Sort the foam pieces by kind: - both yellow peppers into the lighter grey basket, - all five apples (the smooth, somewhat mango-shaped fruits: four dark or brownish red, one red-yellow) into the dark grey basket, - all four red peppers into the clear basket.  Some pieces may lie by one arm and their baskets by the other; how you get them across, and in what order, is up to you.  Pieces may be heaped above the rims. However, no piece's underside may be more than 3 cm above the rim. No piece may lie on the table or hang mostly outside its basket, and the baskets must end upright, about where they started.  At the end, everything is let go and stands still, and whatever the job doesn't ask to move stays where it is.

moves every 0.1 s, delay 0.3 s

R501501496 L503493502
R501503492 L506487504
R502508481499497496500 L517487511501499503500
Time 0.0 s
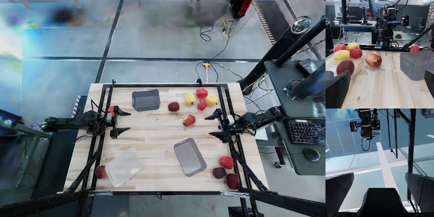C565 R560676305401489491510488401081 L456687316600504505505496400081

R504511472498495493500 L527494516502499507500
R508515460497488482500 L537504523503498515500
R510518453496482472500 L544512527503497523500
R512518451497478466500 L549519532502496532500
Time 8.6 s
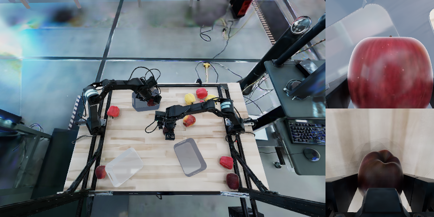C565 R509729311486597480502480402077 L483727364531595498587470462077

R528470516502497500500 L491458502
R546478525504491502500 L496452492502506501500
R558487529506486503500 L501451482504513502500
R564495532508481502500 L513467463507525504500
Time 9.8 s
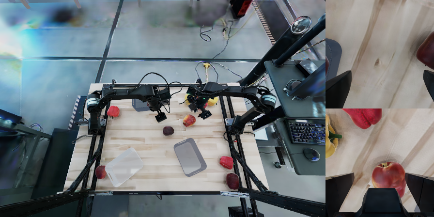C565 R560713346489599490556498418080 L499707329518598498526493404078

R522498527 L515507473502506500500
R509499512 L507503489
R503500504 L503502497
hold
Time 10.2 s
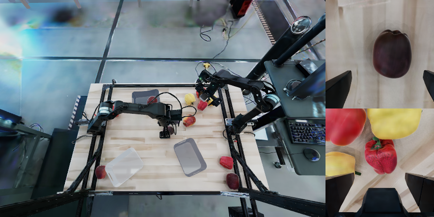C565 R573711361490599491567500426080 L508711313516599500501500400078

hold
hold
hold
R499509498 L499510500
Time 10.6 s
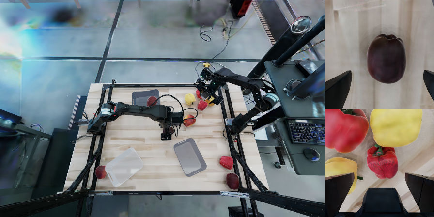C565 R574711363490599491567500426080 L508712312516599500502500400078

R498518498 L501518499
R498525497 L502525499
R497527497 L503527499
R497525497 L503526500
R497523498 L503523500
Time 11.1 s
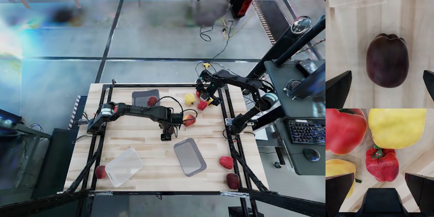C565 R574717362490599490567500426080 L508718312515599500502500400078

R498518498 L502516500
R498515498 L502513500
R499509499500500500460 L502509500500500500460
R499506499500500500460 L501506500500500500460
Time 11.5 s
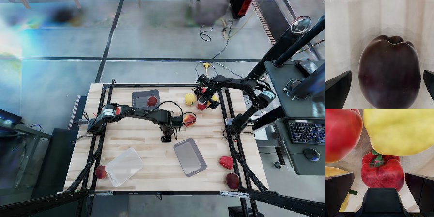C565 R573726361490599490567500426080 L509727312515599500502500400078

R499502500500500500460 L501502500500500500460
R500501500500500500460 L500501500500500500460
R500500500500500500460 L500500499500500500460
R500500500500500500460 L500501500500500500460
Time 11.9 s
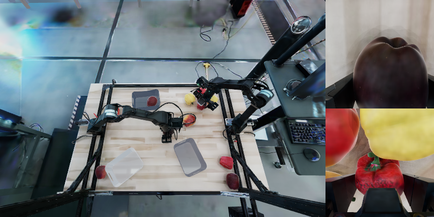C565 R572729361490599490567500426061 L509729312515599500501500400059

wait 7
R500490500 L498490500
R500481500 L498479500
R496468499500502500490 L487465511500503501490
R492460497500503500490 L478454522501507502490
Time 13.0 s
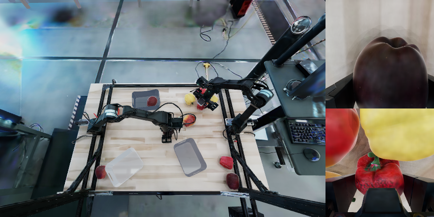C565 R572728361489599491567500426060 L509729312515599500501500400059

R474461491501508499490 L465460536501513505490
R459467485501512499490 L457469542500518507490
R446483480501518499490 L452477546498521507490
R441496478500521499490 L451482548497522506490
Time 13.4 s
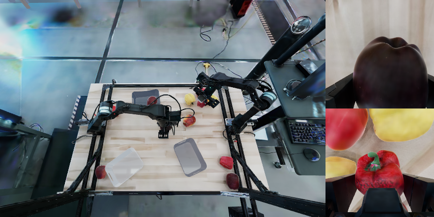C565 R568714359491599491564499423060 L501713319512599500492501400059

R438505475500522499490 L451484549496522504490
R438506474500522500490 L450485549495522503490
R441509469500522502490 L450491548494521502490
R444509464500523503490 L450496548493519500490
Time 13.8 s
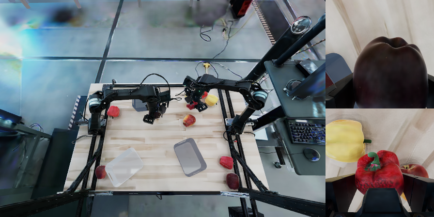C565 R544711351491599496540500408060 L482705339502600493463494407059

R449512459499522503490 L460512540495513499490
R452512454498520503490 L470524531497508499490
R463517458498514502490 L486538515499504500490
R470519465499509502490 L495543506
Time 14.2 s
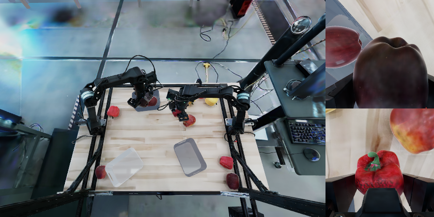C565 R522716336488599500510501400060 L463704357498598483440485421059

R482520479500504501490 L501537501
R489518489 L501527502
R496517496 L501519501
R499516499 L500517501
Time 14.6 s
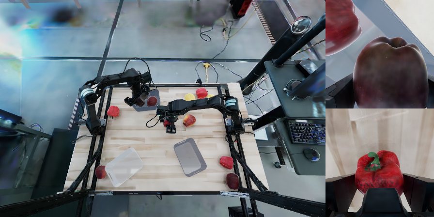C565 R510723322485599500495500400060 L460719361498598482438485423059

R500509500 L500510500
R500503500 L500503500
hold
hold
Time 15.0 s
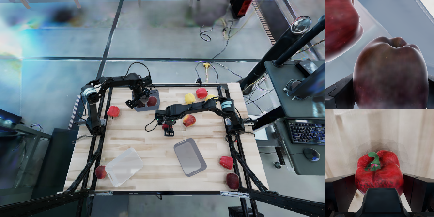C565 R509729321485599501495500400060 L459726361499598482438485423059

hold
R500500500500501500521 L500499501500500500514
R500499500500501500521 L500499501500499500511
R501488500500500500518 L501496501500499500509
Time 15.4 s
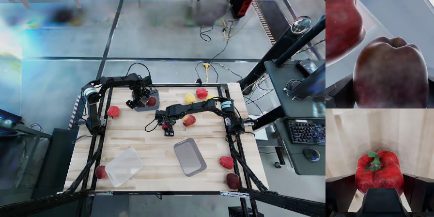C565 R509729321485599501495500400060 L459726361498598482438485423059

R502477500 L501493501
R510458496 L501482502
R519445491499501499500 L501473502
R535451479497502499500 L504471501500500500512
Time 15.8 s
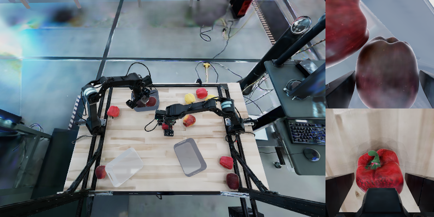C565 R509725321486599501495500400080 L460724361498598482438484423069

R550465470496504498500 L506473498500500500512
R558483464496504497500 L516477489502497500507
R562493463496505496500 L524480481503493500500
R563502462497506495500 L534484473504487500500
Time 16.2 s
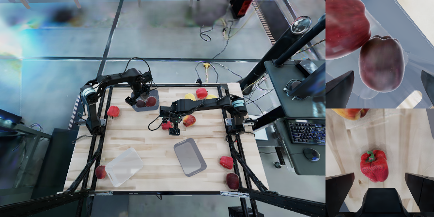C565 R521707314487599499492498400080 L461714362498598482438484423079

R564503462498506495500 L540486468506482500500
R564503463499506495500 L542490465506478498500
R564503462499506495500 L542492465506477497500
R562503462500506496500 L542494465504477496500
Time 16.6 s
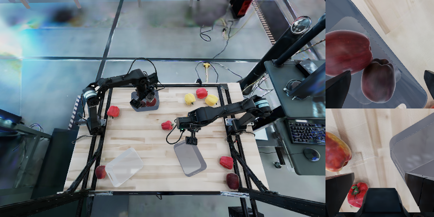C565 R546705299493600496484495401080 L473707351500599488451489413080

R563503463501506496500 L543494464504478495500
R563502463501506497500 L543497464502478494500
R564502463502505497500 L543500464501478493500
R562502465502504497500 L538507468500484494500
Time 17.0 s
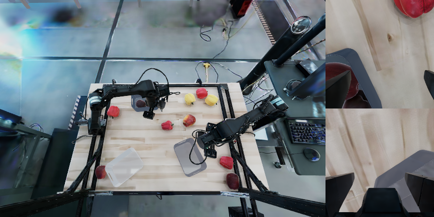C565 R572705284498600496476496403080 L490705337507600496480498402080

R559501466501503498500 L533512472499489495500
R545501475 L520515484499495498500
R532500482 L510515492
R513500491 L503509499
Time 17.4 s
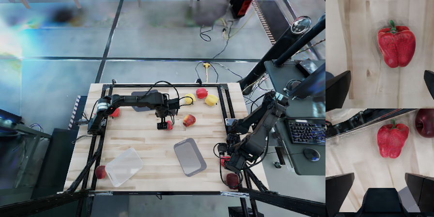C565 R597706269501600500471500404080 L506708324515599501503500400080

R504500497 L501503499
hold
hold
hold
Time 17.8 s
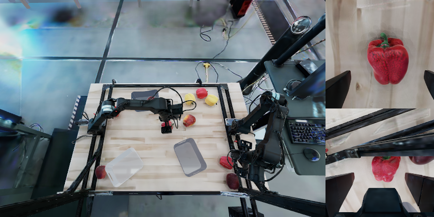C565 R605706265501600500470500405080 L508712322515599500506500400080

hold
R495510498 L500509500
R490521496 L500518499
R486532492 L500525498
R485537489 L501527497
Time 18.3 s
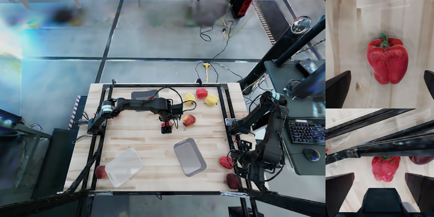C565 R604707264501600500470500405080 L508712322515599500506500400080

R489535493 L502526498
R494528498 L503523499
R498521500 L502519500
R499517501 L501516500
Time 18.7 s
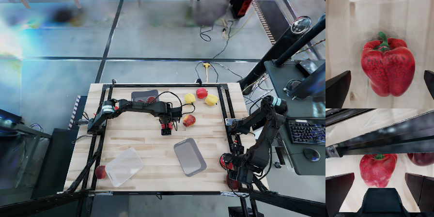C565 R599721261501600499470500405080 L508723321515599500505500400080

R499511500500501500460 L501510500500500500460
R499506500500501501460 L501506500500500500460
R499502500500500500460 L501503500500500500460
R500501500500500500460 L501501500500500500460
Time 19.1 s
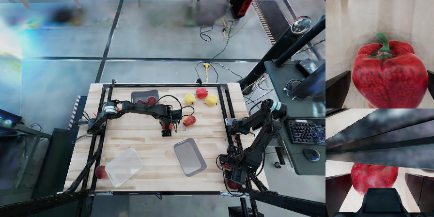C565 R599728261501600500470500405068 L509729321515599500505500400068

R500501501500500500460 L499501499500500500460
R500500500500500500460 L500501499500500500460
hold
hold
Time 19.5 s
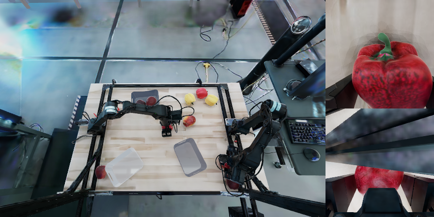C565 R598728261501600500470500405062 L509729321516599501505500400058

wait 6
R500489501 L499493500
R499479501 L498486500
R491462505 L491477492
R483451510500499500490 L483473485501501500490
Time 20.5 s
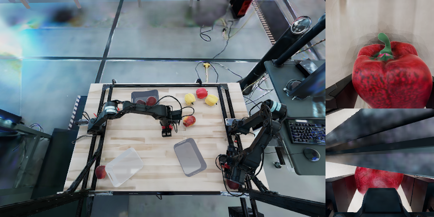C565 R598727261501600499470499405061 L509729321515599501505500400058

R466453519499497501490 L470474473503504502490
R454462527500496501490 L462474465504507503490
R444476532500496501490 L457478460506510503490
R441485534501495501490 L456481459507512503490
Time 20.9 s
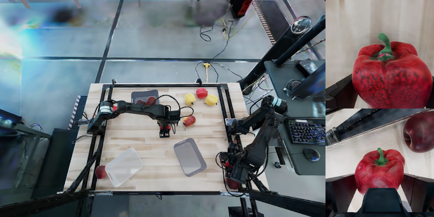C565 R591710265501600500471500404061 L503719315514599502503501400058

R439492535500494501490 L455482459508512502490
R440494535500494500490 L455483458508512501490
R440495535501494500490 L455483459509512499490
R440493534501494501490 L456483459509513498490
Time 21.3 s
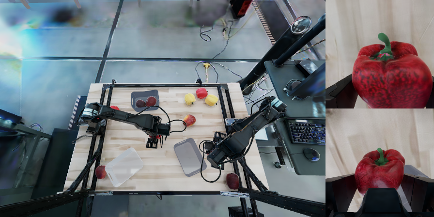C565 R564703280500600500478500402061 L483710297511599510485512402058

R440494535500494501490 L455486459508513498490
R439493535500495501490 L455489458507513498490
R440498535501495500490 L459500462505510497490
R440502534501494500490 L463510465504507497490
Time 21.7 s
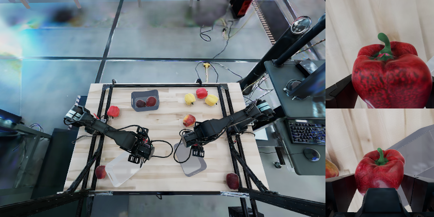C565 R543701292500600500485500401061 L468704282516597519469523408058

R446519531500495500490 L477526478502503499490
R450533529500495500490 L489535488501501499490
R466545519501497500490 L497541498
R479547512 L499539499
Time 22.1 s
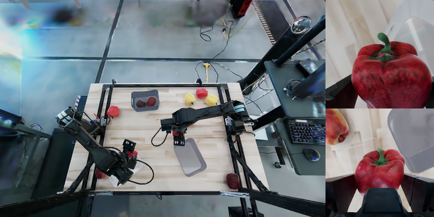C565 R517706307500600500493500400061 L453709268521595523461529413058

R491538504 L501531500
R496528503 L500522499
R498519501 L500516499
R499517500 L500515500
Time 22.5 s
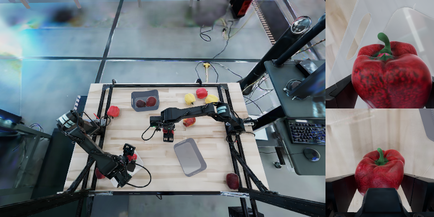C565 R509722311500600500495500400061 L452723268521595523461530413058

R500509500 L500508500
R500503500 L500503500
hold
hold
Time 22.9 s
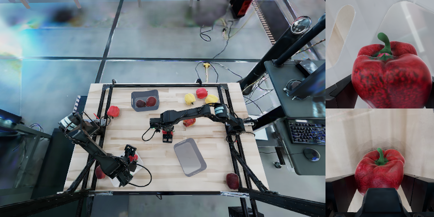C565 R509728311500600500495500400061 L452728268521595523461530413058

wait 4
R500500500500499500520 L500500500499500500514
R500500500499499500520 L500500501500500500512
R500489501500500500518 L499491499500501500510
R501478500 L498482497
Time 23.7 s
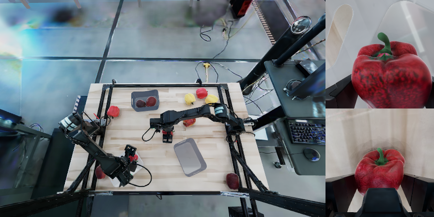C565 R509728311500600500495500400062 L452728268521595523461530413058

R510470513 L496468494500500500512
R521469523 L495459492500500500512
R534477540500498500500 L506455498499499501508
R543486549500496499500 L516457504499498502500
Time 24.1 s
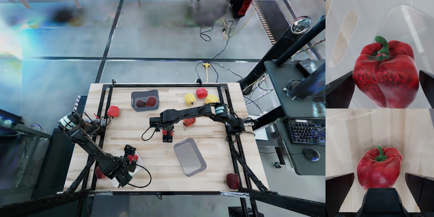C565 R511721312500600500495500400080 L452722266522595523460530413072

R547493555500495499500 L537471516496496503500
R547494554501495500500 L551484524494494504500
R548496554501495500500 L559497532492493504500
R547496555501495500500 L558503534491493504500
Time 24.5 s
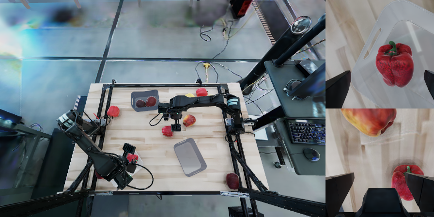C565 R528713334501600500500500400080 L462705269518596520463525410080

R547495554501494500500 L554506539490493502500
R547495554500494500500 L553506543490493501500
R548495554500495499500 L548506547491493499500
R548495554501495499500 L546506549491494497500
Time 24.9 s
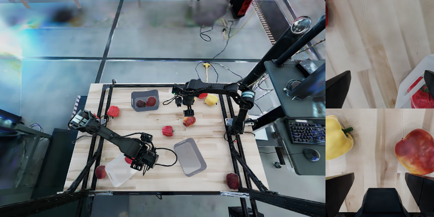C565 R547711356500600500507500400080 L485707284512599509473512404080

R546495552501496500500 L540506550493495497500
R544494552501497500500 L537507551495497498500
R533496538 L526504538498498498500
R523497526 L517502527
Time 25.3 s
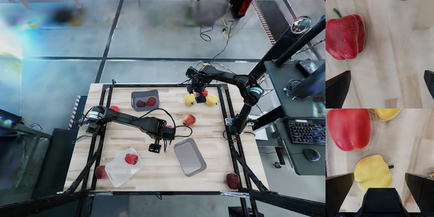C565 R564709375501600500513500401080 L500710301514599499481502402080

R509499512 L507502511
R503499504 L502500505
hold
hold
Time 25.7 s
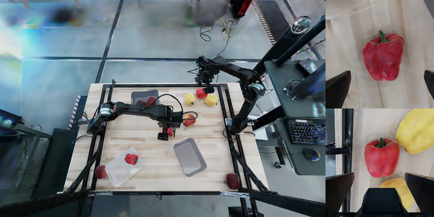C565 R574708387501600500515500401080 L508711313515599498483501401080

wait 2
R501510501 L500509499
R500520501 L501519499
R500529500 L502526500
R500533500 L504529499
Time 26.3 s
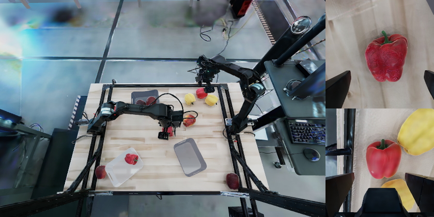C565 R574709387501600500515500401080 L508712313515599498483501402080

R500530500 L503526499
R500524500 L503523499
R499518500 L503517499
R499515500 L502514500
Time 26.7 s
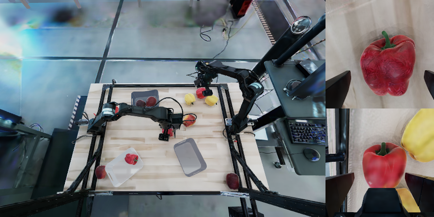C565 R574721387501600500514500401080 L509723312515599498483501402080

R500510500500500500460 L501510500500500501460
R501507500500500500460 L502506500500500500460
R500503500500500500460 L501503500500500500460
R500502499500500500460 L500502500500500500460
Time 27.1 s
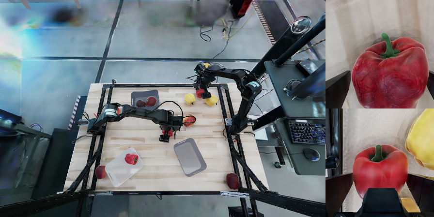C565 R574727387501600500514500401072 L510729312515599498482500402065

R501501500500500499460 L500500500500500500460
R500501500500499500460 L499501500500500500460
L500500499
hold
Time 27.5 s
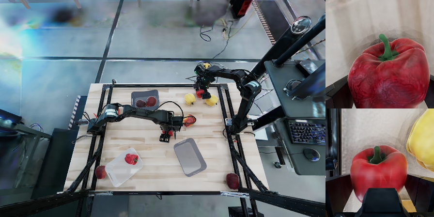C565 R574728387500600501514501401071 L510729312515599498482500402061

hold
hold
hold
hold
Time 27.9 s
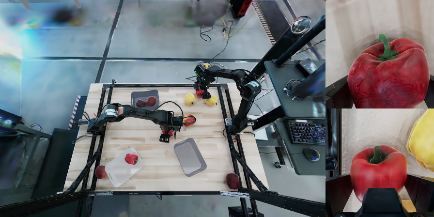C565 R574728387500600501515501401071 L510729312515599498482500402061

R500492499 L498491500
R500483500 L497482499
R498467498 L486474490499503500490
R495454495 L475469481499505500490
R486451486 L459471469498513503490
R478453478 L450475463498519504490
R466469469 L445477459497526505490
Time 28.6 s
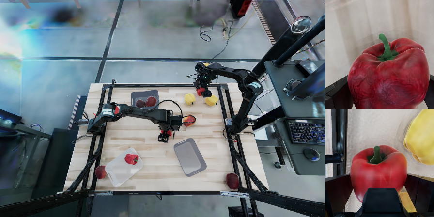C565 R572714385501600501515501401071 L503719307514599496477499403061

R460484462 L445479458497530506490
R456500459499501500490 L444480458496532506490
R457507460 L444480458496532506490
R456511460 L444481459496532507490
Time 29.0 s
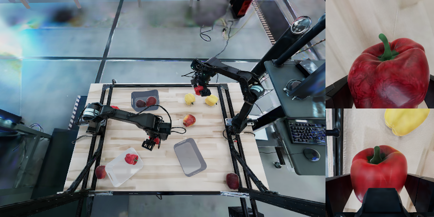C565 R560704374501600501516501401071 L484710293505599489449493414061

R456512460500500501490 L444480459496532507490
R456512460 L444481458496531507490
R456513460 L443482459496531507490
R456513460 L445492459497527506490
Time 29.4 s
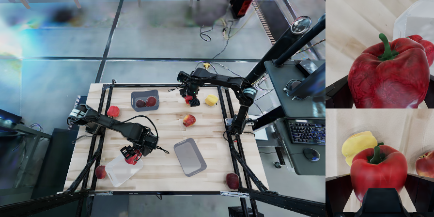C565 R543708358501600500515500401071 L462702276489598484418482446061

R456512460 L446501460497524505490
R458514461 L459525468498516504490
R458516463499500501490 L472543478498510502490
R466518470 L488553490499504501490
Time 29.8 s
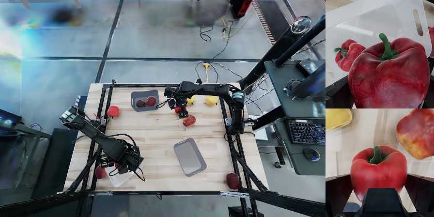C565 R525714341501600500515500401071 L440698259474596486406472482061

R474518477 L497556496
R484517487 L501543500
R490515492 L500529500
R495513497 L500519500
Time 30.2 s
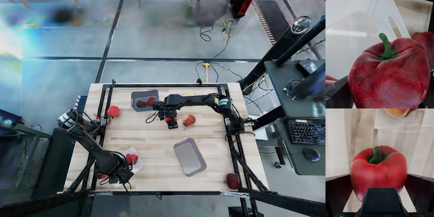C565 R512721328501600500516500401071 L433717254471595487405470490061

R498512498 L500518500
R499506500 L500510500
L500503499
hold
